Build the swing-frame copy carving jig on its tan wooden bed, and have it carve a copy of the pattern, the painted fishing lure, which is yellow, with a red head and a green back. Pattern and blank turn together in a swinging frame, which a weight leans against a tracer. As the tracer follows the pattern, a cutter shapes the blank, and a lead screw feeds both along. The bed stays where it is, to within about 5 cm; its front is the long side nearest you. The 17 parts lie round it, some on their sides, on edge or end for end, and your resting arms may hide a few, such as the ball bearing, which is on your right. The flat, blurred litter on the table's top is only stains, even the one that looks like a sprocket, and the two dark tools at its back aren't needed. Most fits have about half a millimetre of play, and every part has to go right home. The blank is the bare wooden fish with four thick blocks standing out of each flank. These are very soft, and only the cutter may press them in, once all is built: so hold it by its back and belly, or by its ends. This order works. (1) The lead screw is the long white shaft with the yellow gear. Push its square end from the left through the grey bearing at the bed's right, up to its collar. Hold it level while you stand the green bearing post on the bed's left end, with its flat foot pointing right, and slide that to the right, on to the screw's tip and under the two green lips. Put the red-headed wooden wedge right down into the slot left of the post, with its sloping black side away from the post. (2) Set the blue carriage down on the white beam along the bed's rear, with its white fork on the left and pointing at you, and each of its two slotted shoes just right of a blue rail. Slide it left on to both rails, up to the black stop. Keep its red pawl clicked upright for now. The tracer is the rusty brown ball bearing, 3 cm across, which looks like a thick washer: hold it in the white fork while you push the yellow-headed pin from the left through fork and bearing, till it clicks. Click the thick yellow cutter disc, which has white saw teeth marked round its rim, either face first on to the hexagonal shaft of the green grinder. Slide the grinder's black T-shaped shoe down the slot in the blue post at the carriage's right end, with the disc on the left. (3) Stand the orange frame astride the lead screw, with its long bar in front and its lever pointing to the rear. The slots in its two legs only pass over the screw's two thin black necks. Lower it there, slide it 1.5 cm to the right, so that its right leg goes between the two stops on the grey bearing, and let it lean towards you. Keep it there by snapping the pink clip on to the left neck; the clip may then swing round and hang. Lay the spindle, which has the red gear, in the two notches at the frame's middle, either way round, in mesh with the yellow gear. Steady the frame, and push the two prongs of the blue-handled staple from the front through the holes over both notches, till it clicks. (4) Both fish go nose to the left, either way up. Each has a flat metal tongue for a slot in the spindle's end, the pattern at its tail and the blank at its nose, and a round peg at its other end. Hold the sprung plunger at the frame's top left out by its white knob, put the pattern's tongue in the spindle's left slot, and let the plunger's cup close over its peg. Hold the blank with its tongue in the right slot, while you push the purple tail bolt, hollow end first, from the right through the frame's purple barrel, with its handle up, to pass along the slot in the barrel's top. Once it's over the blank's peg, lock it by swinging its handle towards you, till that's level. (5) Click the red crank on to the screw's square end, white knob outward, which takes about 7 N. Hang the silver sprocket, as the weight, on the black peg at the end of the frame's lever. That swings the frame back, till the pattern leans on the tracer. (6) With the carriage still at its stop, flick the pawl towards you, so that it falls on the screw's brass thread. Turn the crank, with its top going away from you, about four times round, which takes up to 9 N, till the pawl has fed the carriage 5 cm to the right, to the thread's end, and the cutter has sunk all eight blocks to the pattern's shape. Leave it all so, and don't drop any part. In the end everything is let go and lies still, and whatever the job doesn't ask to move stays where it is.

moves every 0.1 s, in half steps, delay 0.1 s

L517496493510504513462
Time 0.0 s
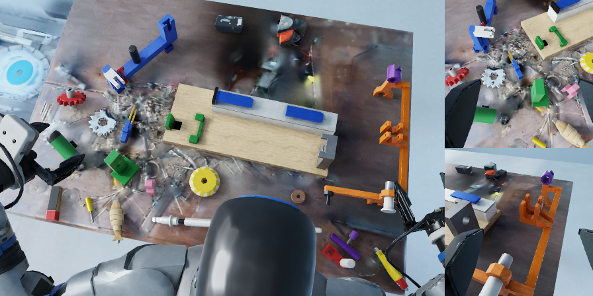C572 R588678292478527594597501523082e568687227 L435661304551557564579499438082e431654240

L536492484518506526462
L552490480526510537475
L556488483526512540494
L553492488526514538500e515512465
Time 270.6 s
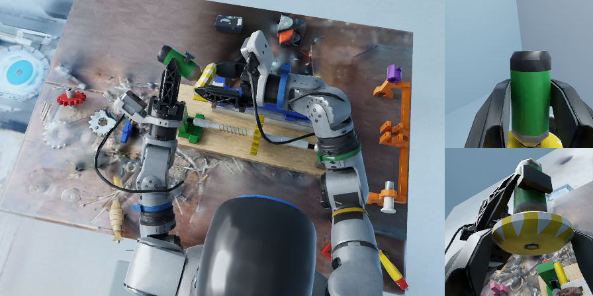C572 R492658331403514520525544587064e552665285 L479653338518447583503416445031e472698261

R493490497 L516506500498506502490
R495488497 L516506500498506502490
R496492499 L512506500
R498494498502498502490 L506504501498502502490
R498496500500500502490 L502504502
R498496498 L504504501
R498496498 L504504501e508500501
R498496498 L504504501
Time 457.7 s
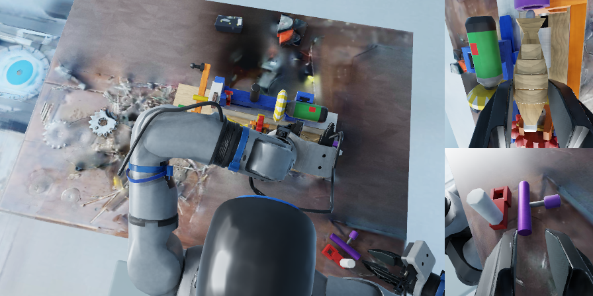C572 R572709261424547544560526576023e590650229 L532678311531582547475555421027e482626295

R493506483492498503500 L502508502498500498490
R493504483492498503500 L506508501497500494490
R495506483492498501500 L505510503496502486490
R495506483492500501500 L503514504495504481490
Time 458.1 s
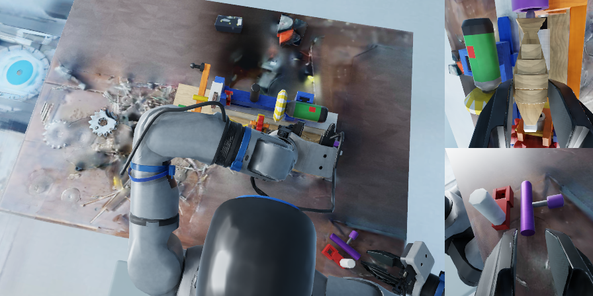C572 R571709260423547543559527576023e590650229 L533679312532582546475555420027e482627295

R493506481492500501500 L500512502496508476490
R493506483492500501500 L506510499496510476490
R495504483494498501500 L506508499496510474490
R498504484494498501500 L506510497496510474490
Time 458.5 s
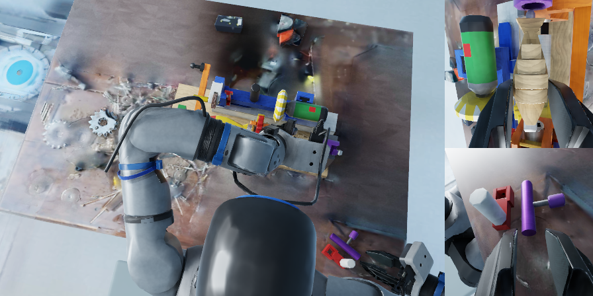C572 R571709260423547544560527575023e590650229 L532681313544579543481555419027e476631298

R498504484494498501500 L505504495497508482490
R498504484494498501500 L505500493499506492490
R498504484494500501500 L505500493
R498506484494500501500 L501500496
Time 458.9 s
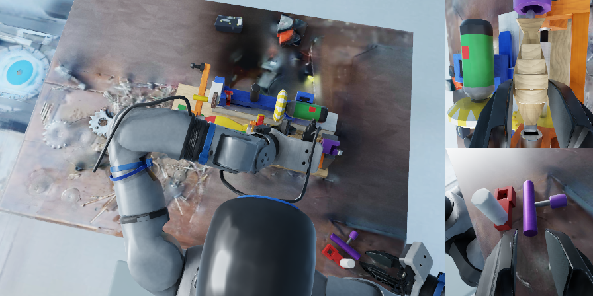C572 R571709260423547543559528576023e590650229 L533682313552575541483555419027e471634298

R498504486
R498504486 L501502496
R498504486494500501500
R498504486494500501500
R498504486494500501500
R498504486494500501500
R498504486494500501500
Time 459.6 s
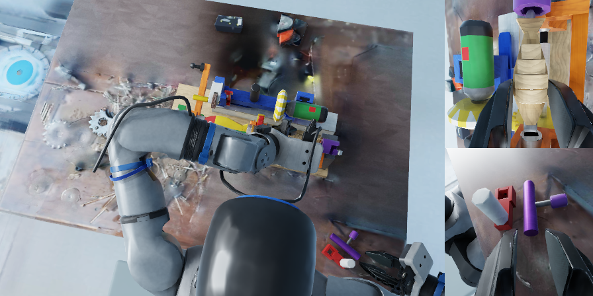C572 R571709260423547543559528576023e590650229 L533682313552575540483555418027e471634298

R498504490
R499502494
R499502496
R499502496
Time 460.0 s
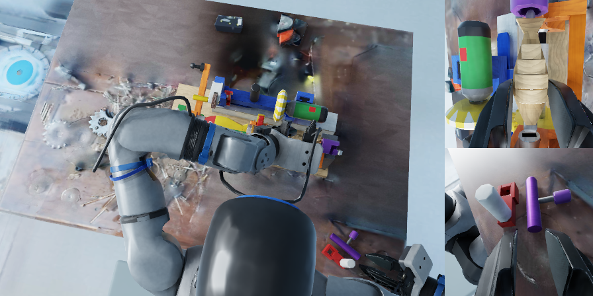C572 R571709259423547543559529575023e590650229 L533682312552575540483555418027e471634298

R502500498 L498498500
R502500500 L496498503
R502498502 L494498503
R505498503500500498500 L494500503
R501500506 L494500501
R495502509 L494502501
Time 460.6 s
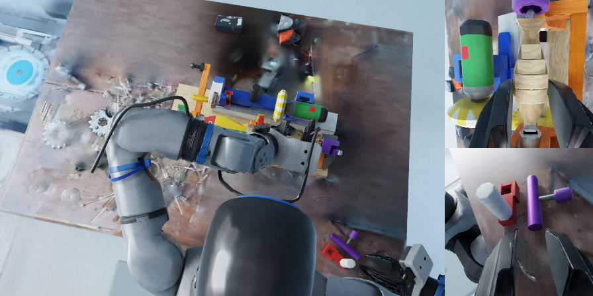C572 R571709259423548542559530575023e590650229 L533682313553575540483555419027e470634298

R495504507 L494502501
R492504503 L494502503
R492506503 L492502503
R490504503 L494502503
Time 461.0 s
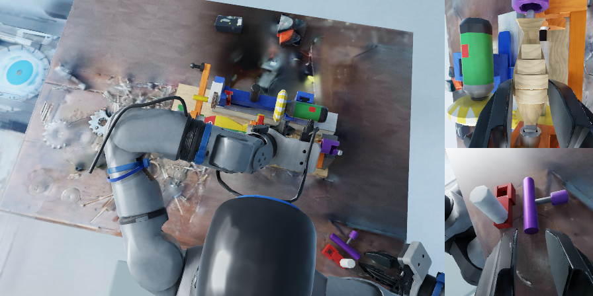C572 R571710260423548543560529575023e590650229 L532682313553575540483555419027e470634298

R490504503 L492502501
R488506504 L490504502
R490506502 L490504502
R490504502 L490504503
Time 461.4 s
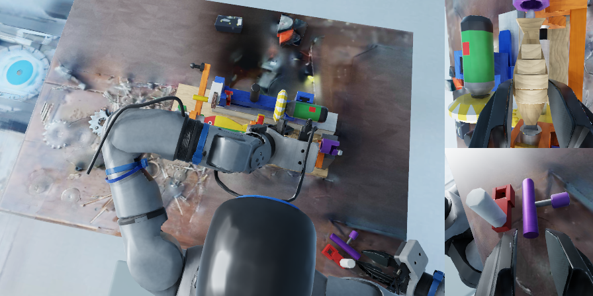C572 R569710261423548543560529575023e591650229 L532682313554575540483556419027e469634298

R492504501 L490504503
R492506501 L490504503
R492506501 L490504503
R494504501 L490504503
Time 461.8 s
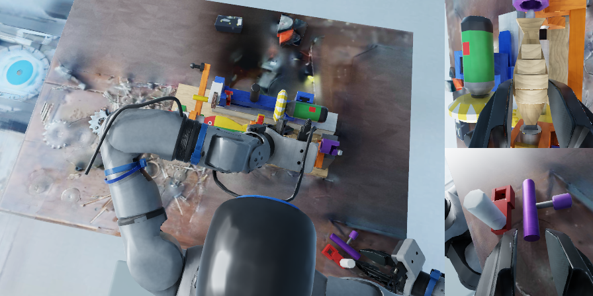C572 R569711261423548543560529575023e591650229 L532682313554574539483556419027e468634298

R496502499 L490504503
R496502499498498500477 L490504503
R496500499498498500477 L492504503
R496500499498498500488
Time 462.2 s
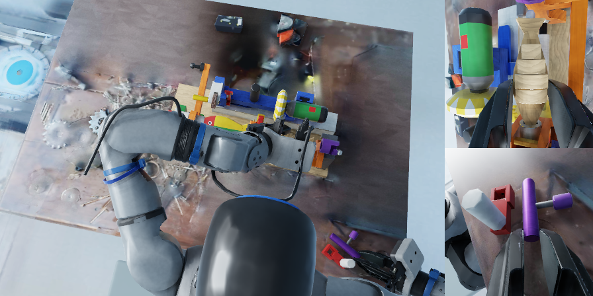C572 R568711261423548542560529575014e591651229 L530682313553575540483555418027e468634298

R498500498500500500488
R498502498500500500488
hold
hold
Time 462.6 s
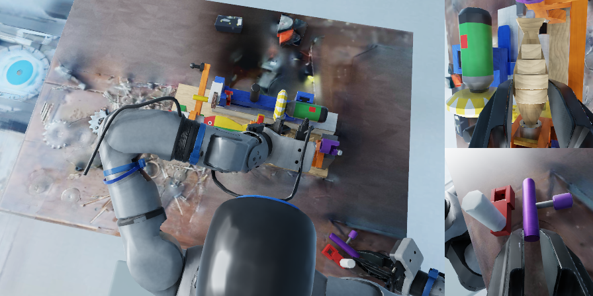C572 R568711261423548542560529575013e591650229 L530682313553575540483555418027e468634298

hold
hold
R498500498498498500514
R500500498498498500507
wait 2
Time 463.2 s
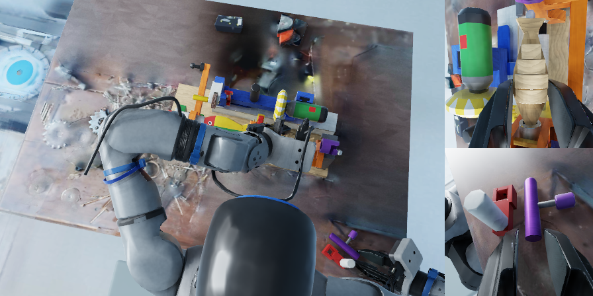C572 R568711261423548542559529575021e591650229 L530682313553575540483555418027e468634298

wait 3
R498500502
R497498505
R495500505
R493498505
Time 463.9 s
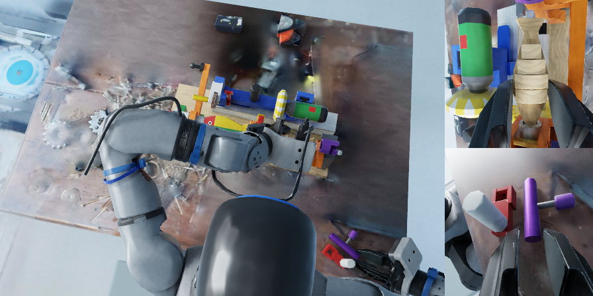C572 R568711261423549541559530575020e591650230 L530682313553575540483555418027e468634298

R495500505
hold
R500500502502500500481
R498500500502500502481
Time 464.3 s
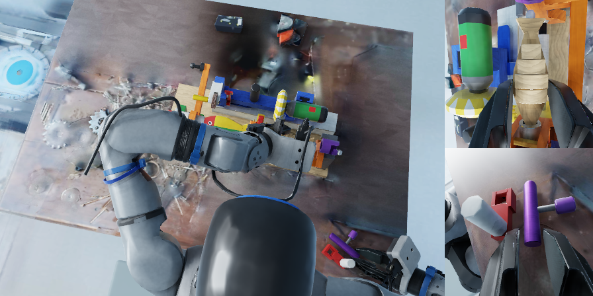C572 R567711262423549541559530575017e591650230 L530682313553575540483555418027e468634298

R498500500502502502488
R498498500500500500488
R500500500500500500488
hold
